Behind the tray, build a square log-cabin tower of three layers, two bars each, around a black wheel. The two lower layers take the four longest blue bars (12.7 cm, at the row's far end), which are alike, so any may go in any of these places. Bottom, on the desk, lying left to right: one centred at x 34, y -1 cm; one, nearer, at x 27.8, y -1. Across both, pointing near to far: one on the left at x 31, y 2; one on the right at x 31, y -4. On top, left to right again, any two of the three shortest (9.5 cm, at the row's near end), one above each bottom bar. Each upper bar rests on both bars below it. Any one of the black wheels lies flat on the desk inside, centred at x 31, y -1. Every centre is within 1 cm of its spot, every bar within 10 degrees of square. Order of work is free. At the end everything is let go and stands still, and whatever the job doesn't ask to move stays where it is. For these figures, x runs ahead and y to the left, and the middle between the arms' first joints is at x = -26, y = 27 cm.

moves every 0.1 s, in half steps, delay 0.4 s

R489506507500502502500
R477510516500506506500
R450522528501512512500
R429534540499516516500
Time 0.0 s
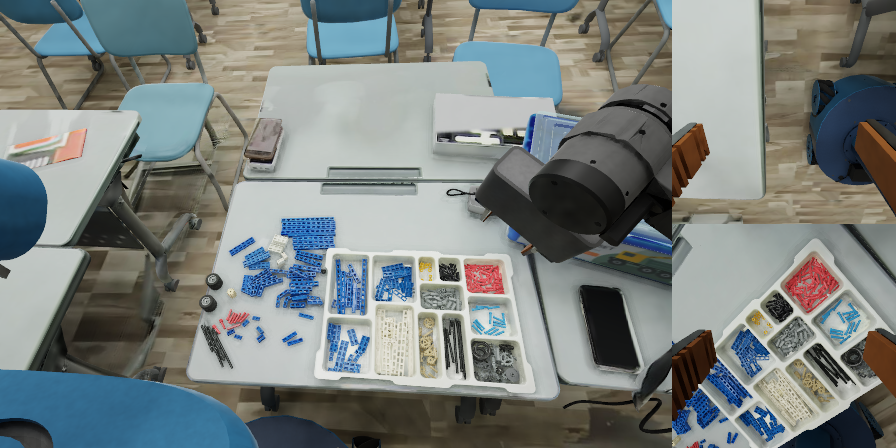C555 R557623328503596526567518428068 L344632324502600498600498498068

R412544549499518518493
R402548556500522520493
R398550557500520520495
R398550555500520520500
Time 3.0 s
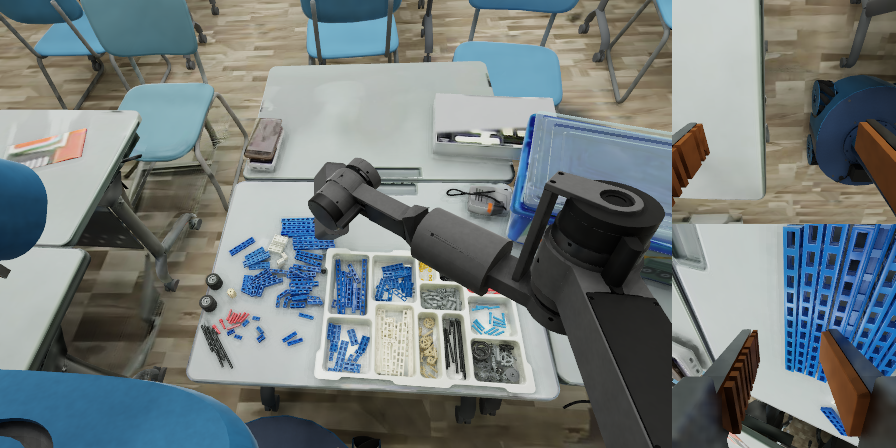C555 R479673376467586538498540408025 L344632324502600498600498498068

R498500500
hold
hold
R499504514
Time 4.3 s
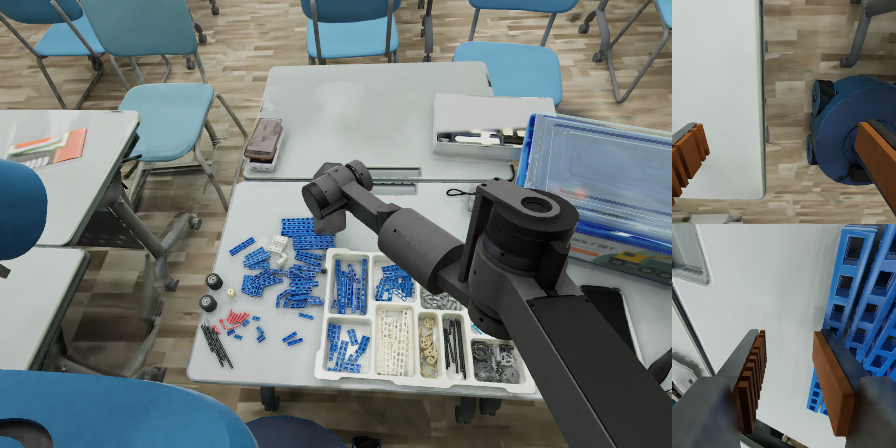C555 R478680384467585540499542409021 L344632324502600498600498498068

R560502501492500501500
R560500501494500499500
R550500500494502499500
R540502501
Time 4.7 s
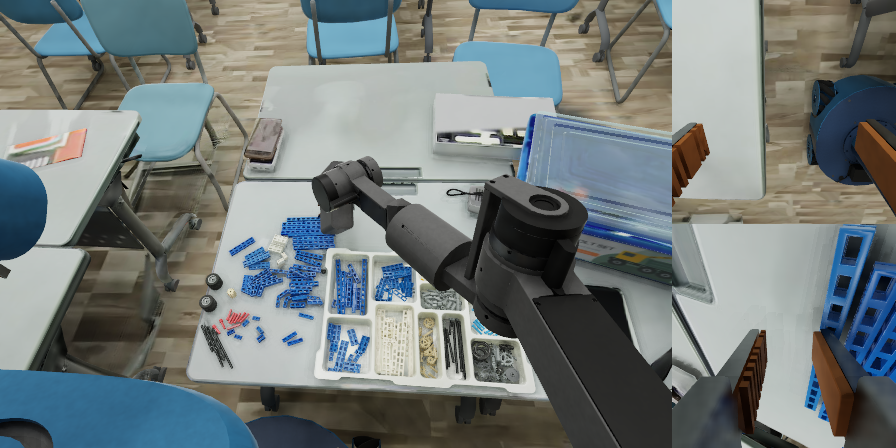C555 R483680384465586538498540408021 L344632324502600498600498498068

R520492500498500500500
R506482498498502502500
R500488494491514507500
R495496490485522509500
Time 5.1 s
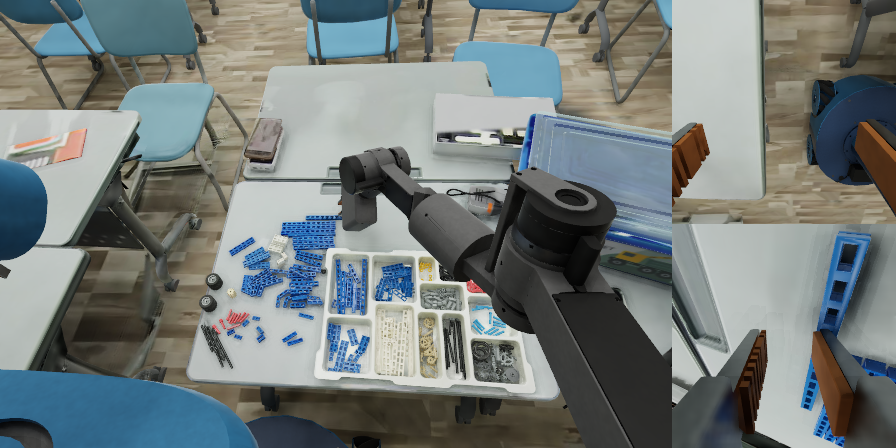C555 R494681384466588534498535407021 L344632324502600498600498498068

R495500486485524511500
R493500487485524511500
R497500490487520509500
R500500494491514507500
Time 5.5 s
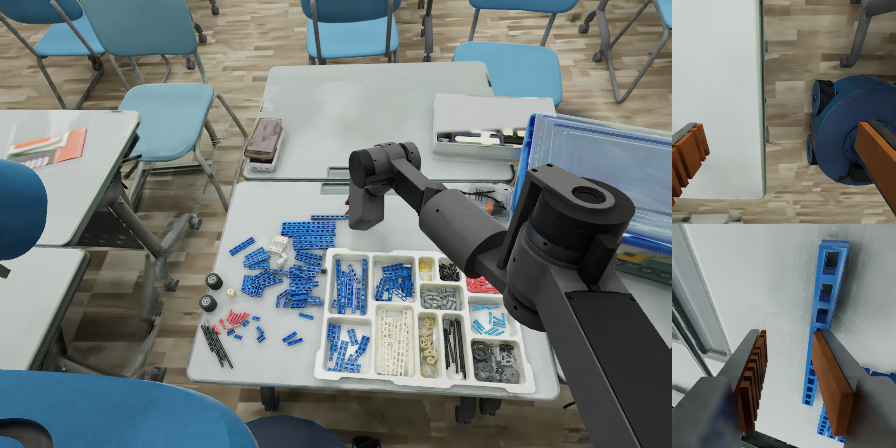C555 R497680383466589531490530405021 L344632324502600498600498498068

R498500496496506502500
hold
hold
hold
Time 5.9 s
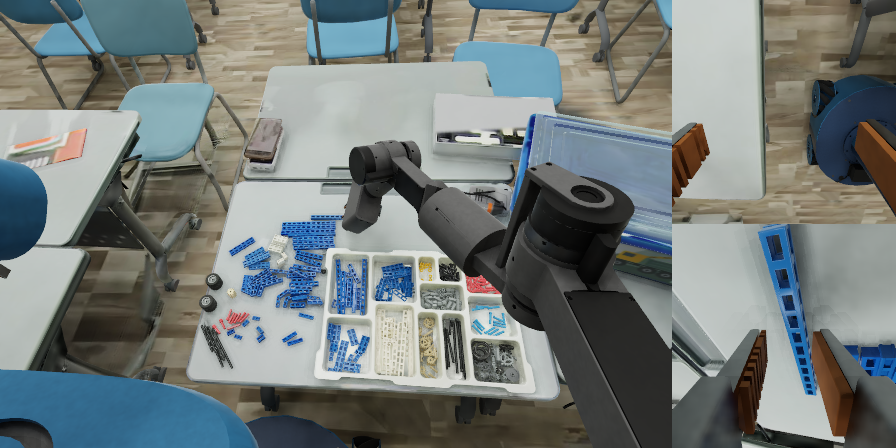C555 R496680380464589528473518405021 L344632324502600498600498498068

hold
R500502504498506502500
R502506504498512504500
R502514504498510502500
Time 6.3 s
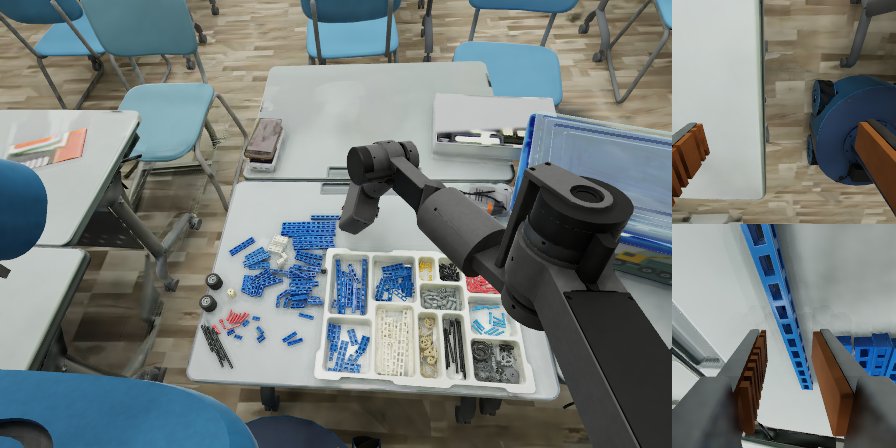C555 R495680379463589527472517406021 L344632324502600498600498498068

R500520502500506500500
R500514500
R500508500
hold
hold
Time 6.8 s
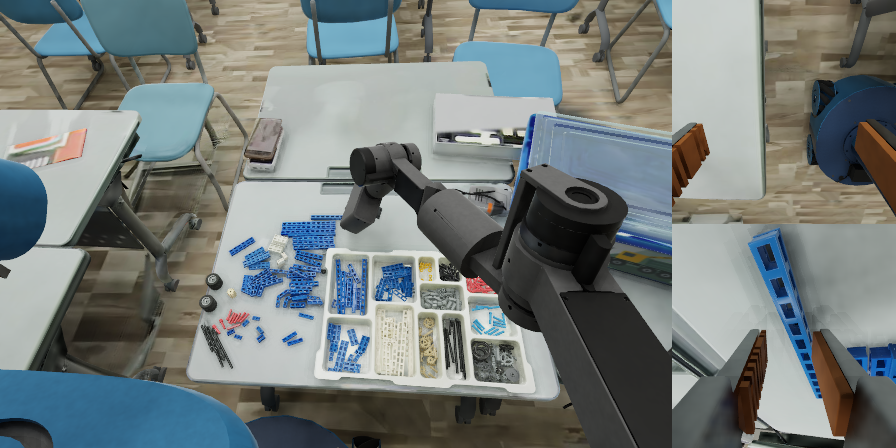C555 R496682381464589529465516408021 L344632324502600498600498498068

R498502500500500500495
R498502500500500500495
R496500498500498502493
R500498498500498500493
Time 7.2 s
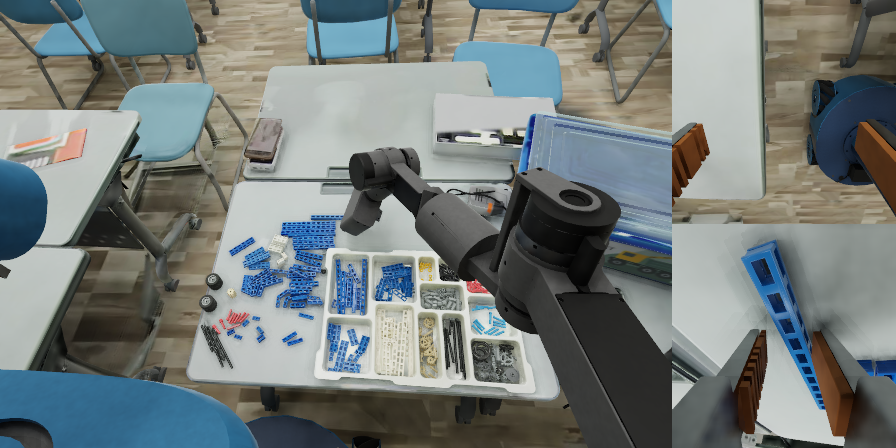C555 R497683381465589529463516408021 L344632324502600498600498498068

R502500500500500500495
R500500500500500500495
R500500500500500500495
R500500500500500500495
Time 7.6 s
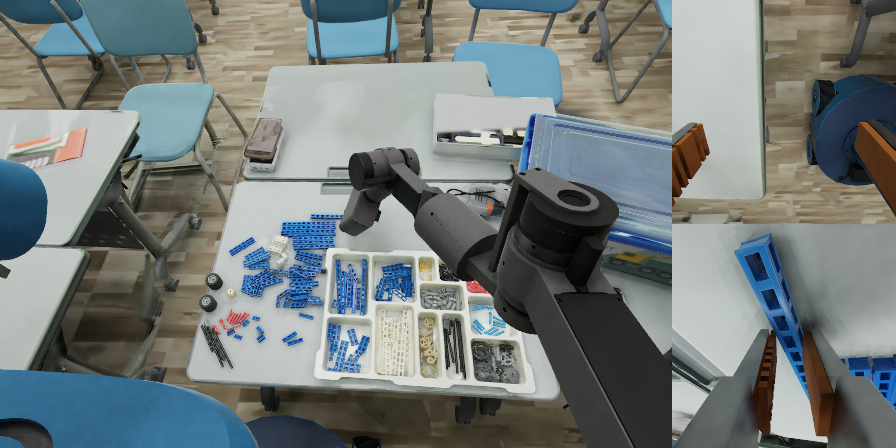C555 R496683380464589529464516408011 L344632324502600498600498498068

R500488502500500500495
R500478502500500500506
R524468502502498500500
R546458500
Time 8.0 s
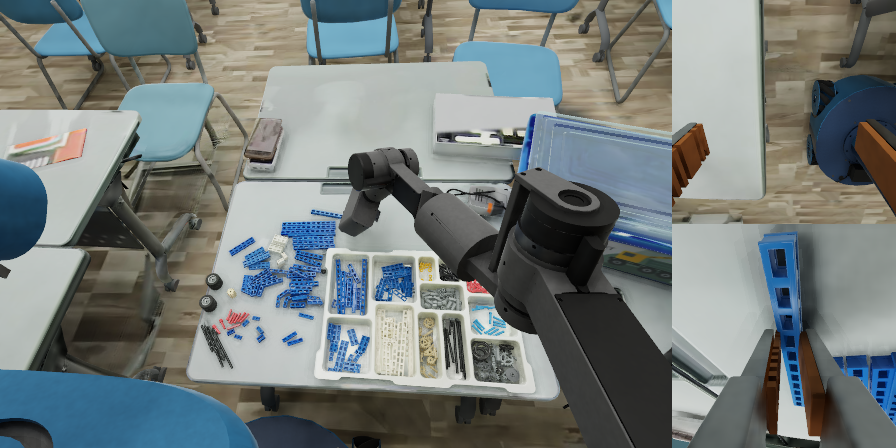C555 R496683380464589529464516408008 L344632324502600498600498498068

R576474502506492498500
R599494504508484497500
R607500503508484499500
R604500501508486499500
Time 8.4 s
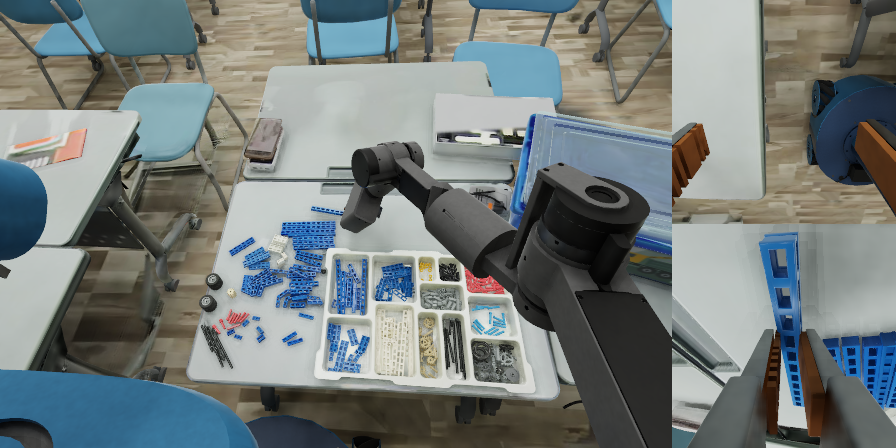C555 R498678380463588529465516407008 L344632324502600498600498498068

R592510500506490500500
R574518502506492500500
R544520502
R516524499
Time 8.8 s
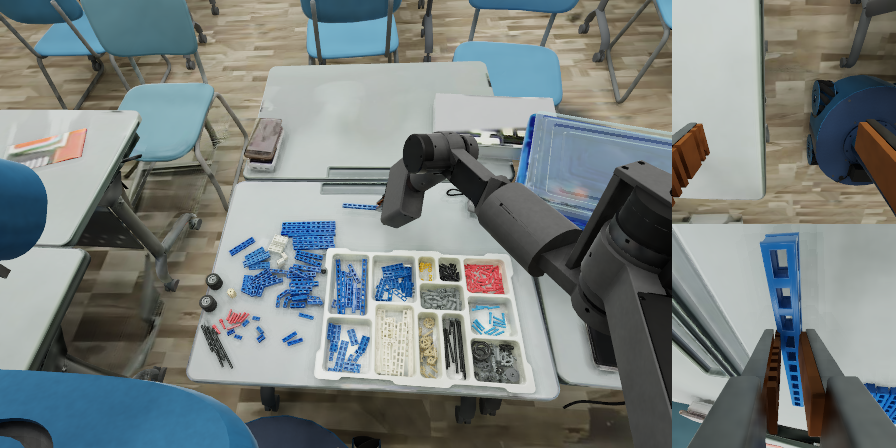C555 R518676381461587530477522405008 L344632324502600498600498498068

R506514500
hold
hold
hold
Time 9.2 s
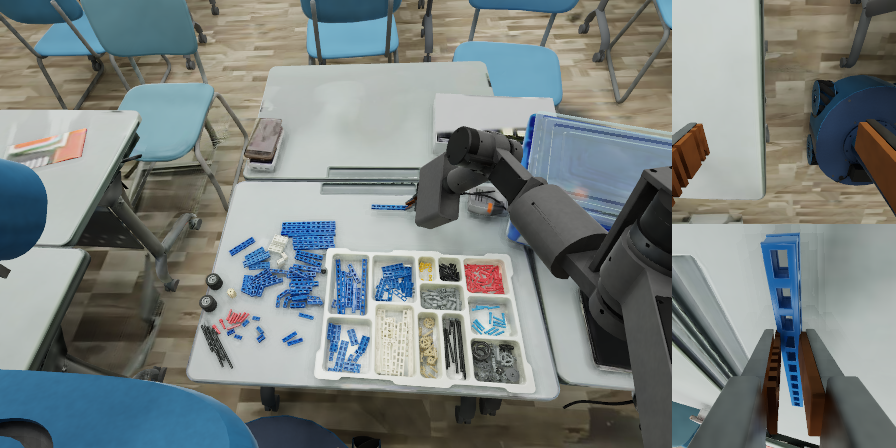C555 R533679381461586531481526405008 L344632324502600498600498498068

R502506500500496500500
R506512500500494500500
R502510500
R500508500
R498504500500500500514
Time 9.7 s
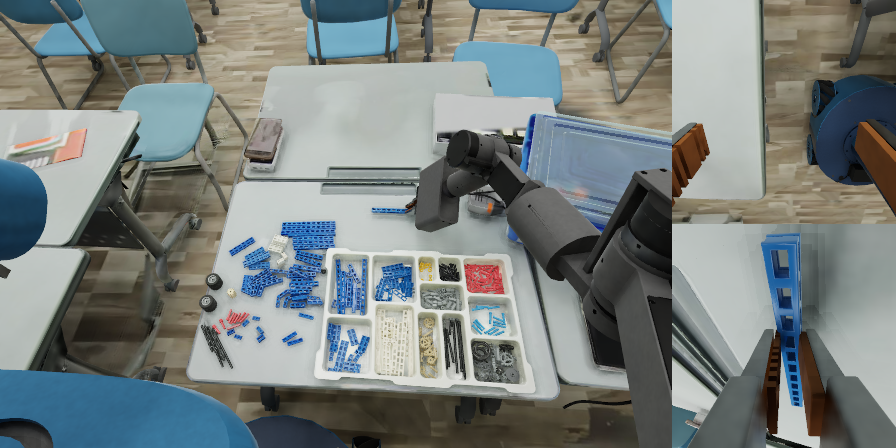C555 R533681381460587531482526405008 L344632324502600498600498498068

R500500500500500500508
hold
hold
hold
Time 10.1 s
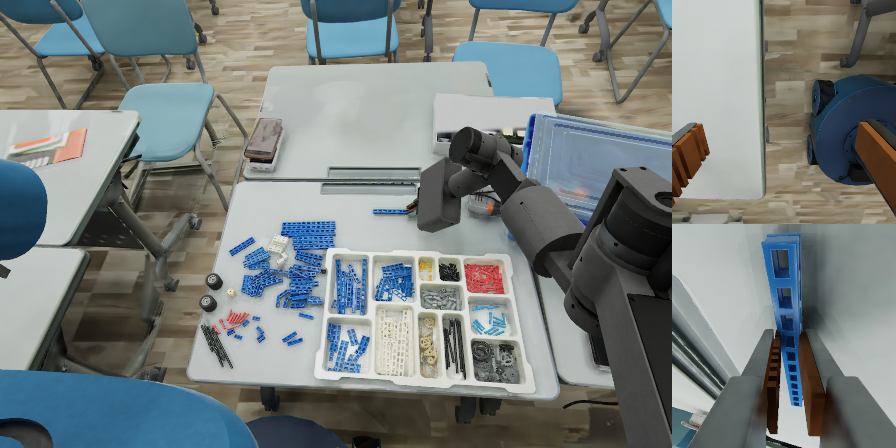C555 R533683381460586530484526405013 L344632324502600498600498498068

hold
R498486500
R494472499
R466460497502498498500
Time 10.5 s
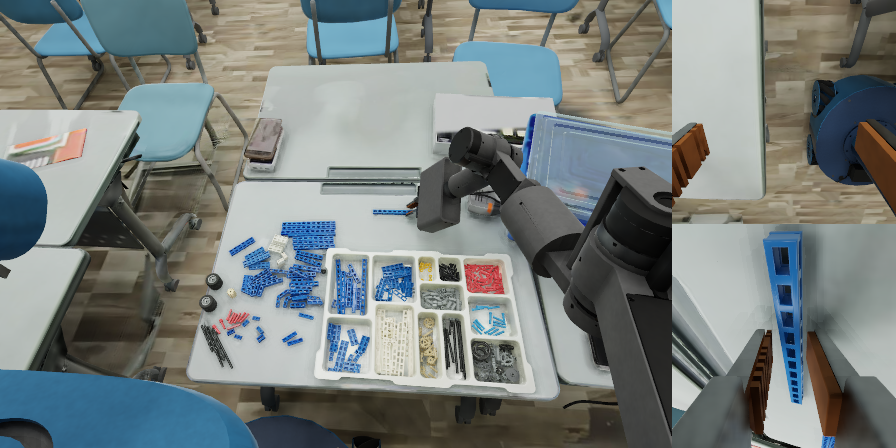C555 R533683381460586530484526405016 L344632324502600498600498498068

R435454493504496496500
R405470490505494494500
R380488486507492491500
R376494484507490491500
R374494484507490491500
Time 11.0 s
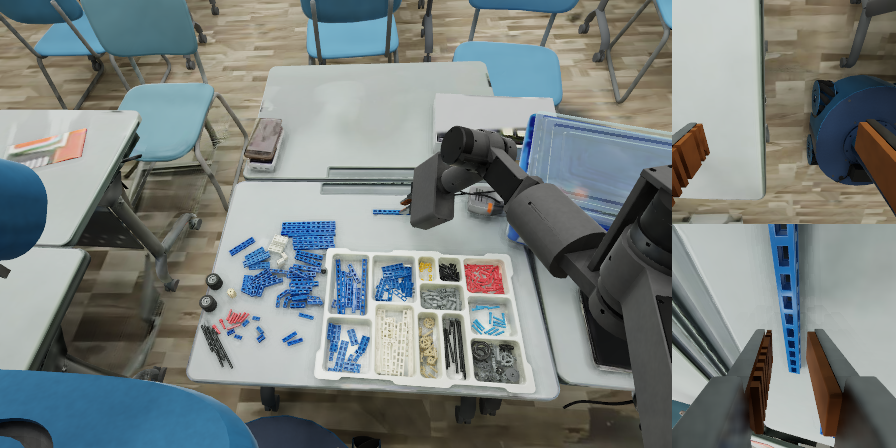C555 R527676380460587530485526405016 L344632324502600498600498498068

R376494486507490491505
R380496486507490491505
R410506485505494494500
R441516487502496498500
